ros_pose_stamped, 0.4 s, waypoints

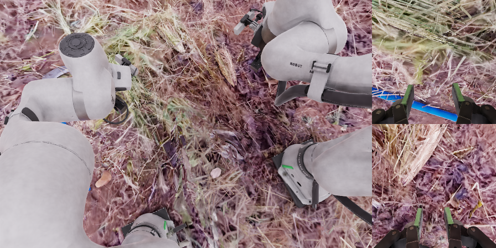R 370 -268 189, -1 1 -100, 46 -89 -1, 39. L 454 238 156, -3 12 -99, -88 -48 -3, 64. Camera 143 103 933, 18 -8 -98, -41 -91 0
right_pose: {position: {x: 0.3704, y: -0.2681, z: 0.1888}, orientation: {x: -0.971, y: -0.238, z: 0.004, w: 0.004}}
right_gripper: {position: 0.0389}
left_pose: {position: {x: 0.4538, y: 0.2382, z: 0.1564}, orientation: {x: -0.858, y: 0.509, z: 0.042, w: 0.044}}
left_gripper: {position: 0.0637}

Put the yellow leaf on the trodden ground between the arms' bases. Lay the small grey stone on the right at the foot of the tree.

right_pose: {position: {x: 0.3518, y: -0.4290, z: 0.1455}, orientation: {x: -0.997, y: -0.072, z: 0.004, w: 0.001}}
right_gripper: {position: 0.0385}
left_pose: {position: {x: 0.3279, y: 0.1323, z: 0.1834}, orientation: {x: -0.809, y: 0.585, z: 0.017, w: 0.045}}
left_gripper: {position: 0.0639}
